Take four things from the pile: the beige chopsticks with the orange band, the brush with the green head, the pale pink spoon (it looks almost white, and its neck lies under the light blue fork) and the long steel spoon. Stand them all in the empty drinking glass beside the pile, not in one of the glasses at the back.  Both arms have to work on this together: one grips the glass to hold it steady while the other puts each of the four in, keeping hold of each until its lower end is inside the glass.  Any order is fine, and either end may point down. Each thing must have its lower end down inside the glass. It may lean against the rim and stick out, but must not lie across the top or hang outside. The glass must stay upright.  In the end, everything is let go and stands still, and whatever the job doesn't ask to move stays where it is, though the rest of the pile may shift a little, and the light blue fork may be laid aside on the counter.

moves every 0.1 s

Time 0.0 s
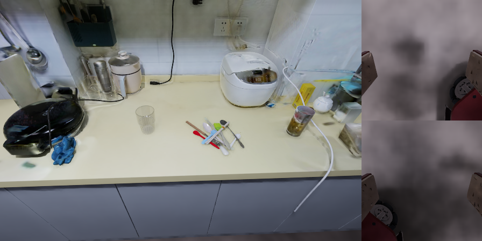C539 R603727249498597523600504495074e608627166 L405730246502598522600498499074e396626166 E500541

R506500498e503499499
R524499490498503499500e511496495
R546497480497507497500e521492489
R568493471496510496500e532486484
R585486465495511495500e540481481
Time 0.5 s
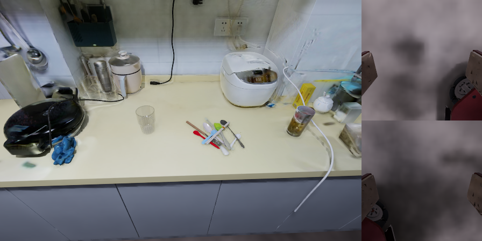C539 R624726239504598518599499483074e618622161 L405730246502598522600498499074e396626166 E500541

R601476463496512493500e548473480
R610463464497513492500e555465479
R614447469498513491500e559456482
R613433479499511490500e561448487
R606419494501509490500e562440495
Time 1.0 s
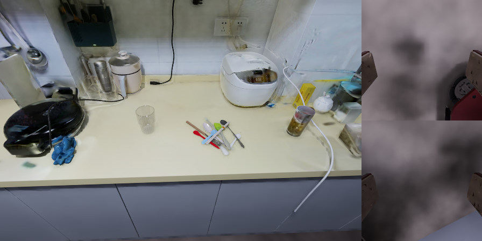C539 R682700223522597512590484461074e646600153 L405730246502598522600498499074e396626166 E500541

R590410511502506491500e559434504
R574402529503502492500e557429515
R552402547504498494500e551427526
R526407561504494496500e544428537
R500416572503491499500e536433548
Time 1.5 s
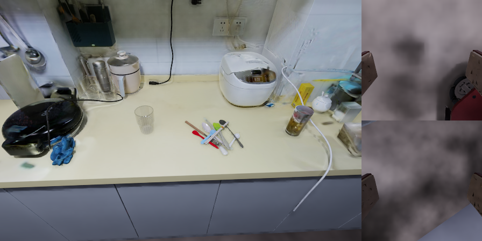C539 R711650245533593519588477458074e673565164 L405730246502598522600498499074e396626166 E500541

R475428578501488502500e528439557
R453443578500486504500e520448563
R436456574499485506500e511457566
R423471562497485508500e504466565
R417483549496486509500e499475562
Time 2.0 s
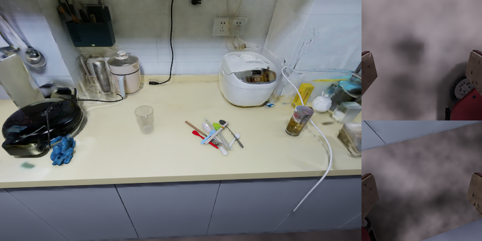C539 R682626283517596524597488480074e682541196 L405730246502598522600498499074e396626166 E500541

R419489537495486509500e495483557
R426495525495488508500e493490549
R436498516495490507500e492494540
R453499508495492505500e493498529
R472499504497495503500e495499517
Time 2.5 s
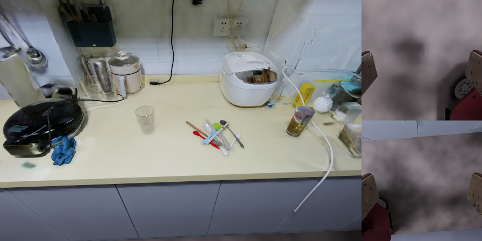C539 R650624293501598518600499498074e679536217 L405730246502598522600498499074e396626166 E500541

R489499501e498499506
R497499500
R498499500
R498499500
R498498500
R498498500
hold
R489496505499507501500 L509488508503502499500
R478492510498515501500 L518476515506503498500
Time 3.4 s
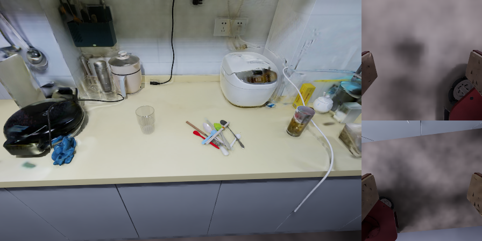C539 R646623294501599516599501490074e677535222 L407726249503597525600497498074e397626165 E500541

R468489515497520501500 L525466520508505497500
R462487518496523502500 L531459525509506496500
R459486519496524502500 L533456527510506496500
R459486519496525502500 L533455527510506497500
R460487518497524502500 L532456526510506497500
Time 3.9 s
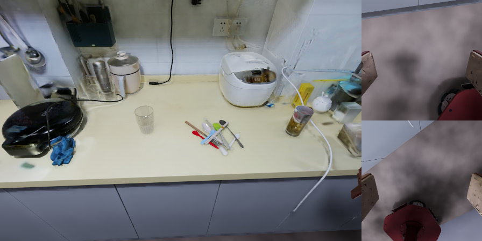C539 R626616305503600509583502445074e666530243 L424703263513590541599492486074e399625163 E500541

R459487519496524502500 L534456527511507496500
R459486519496525502500 L533456527510507496500
R458486518496525502500 L532455528510506496500
R465489515497519502500 L533455528511506496500
R472491512498516502500 L533455528510506496500
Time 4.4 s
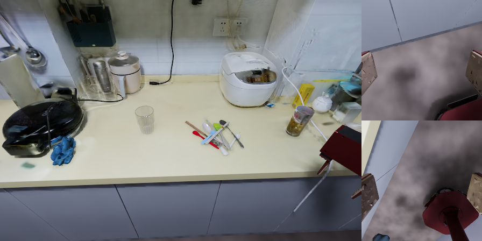C539 R606609314501600502551501414074e651528259 L442680276525579555595489472074e403627168 E500541

R485495506499508501500 L532456528510506496500
R495498502 L534455528511506496500
L533455528511506497500
L532455528510507497500
L533455528510507496500e502507533
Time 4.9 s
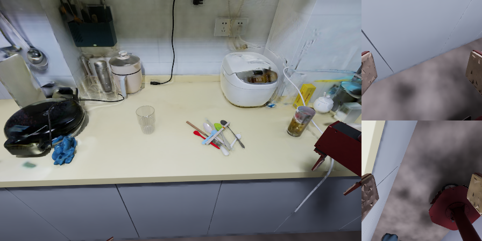C539 R603608315500600501547501412074e649527261 L460655291538566565590490458074e408631180 E500541

L534453528511506496500e502506535
L532454528511506496500
L533455528510507496500
L536457528512507496500
L540459528513507496500
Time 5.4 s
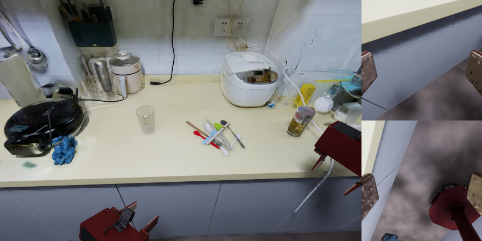C539 R603608315500600501547501412074e649527261 L479632306551548572584493446074e411633199 E500541

L544465527514508495500e500498537
L547470526515509494500e496497537
L540478522513509496500
L535484516511507497500
L519492509506503498500
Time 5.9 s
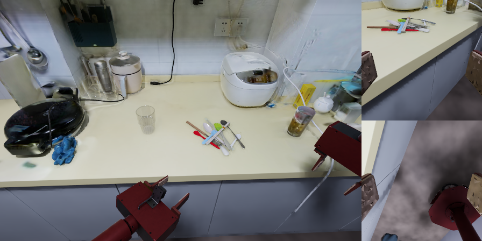C539 R603608315500600501547501412074e649527261 L500620317564527572574500433074e412631213 E500541

L505497502
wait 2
B505499503
B510499506
B515498509
B518497509
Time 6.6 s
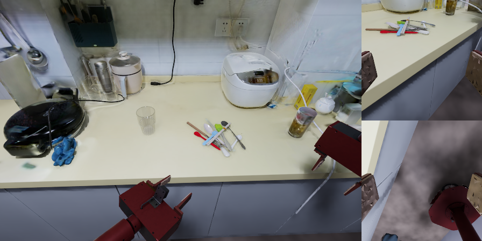C539 R603608316500600501548501412074e649527262 L501619317565526572574500433074e413631214 E500541

B519497512
B519497512
B519497512
B518497512
B518497512
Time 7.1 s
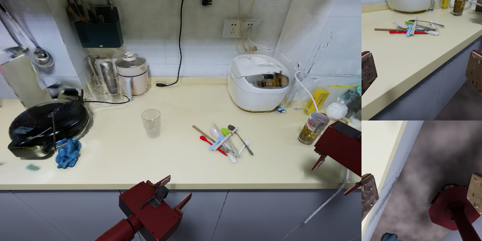C539 R600605316500600501548501412074e646524262 L498616317564526572575500433074e411627213 E500541

B518497512
B519497513
B519497513
B519497513
B519497512
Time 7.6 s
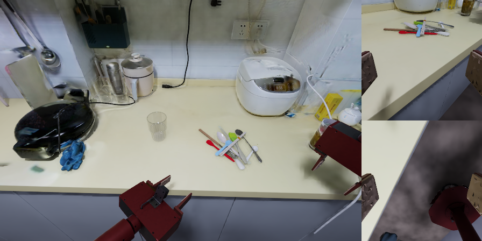C539 R604610317500600501548501412074e649529263 L501621318564526572574500433074e414633214 E500541

B519497512
B519497512
B519496512
B519496512
B519496513
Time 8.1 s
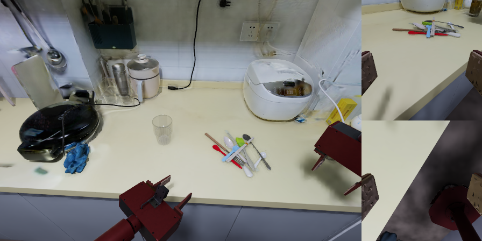C540 R601608316500600501548501412074e647527262 L498619317564526572575500433074e411630213 E500541

B519497513
B519497512
B518497512
B518497512
B518497512
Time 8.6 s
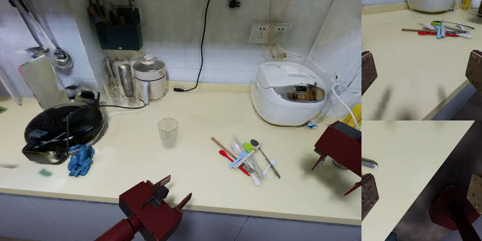C539 R602607317500600501548501412074e647526262 L499618318565526572574500433074e412629214 E500541

B519497512
B519497512
B519497512
B519497513
B519497513
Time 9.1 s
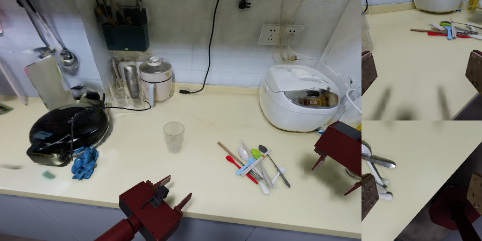C539 R599604318500600501547501412074e644523263 L496615320565526571574500432074e408627217 E500541

B519497513
B519497512
B519497512
B519497512
B519497512
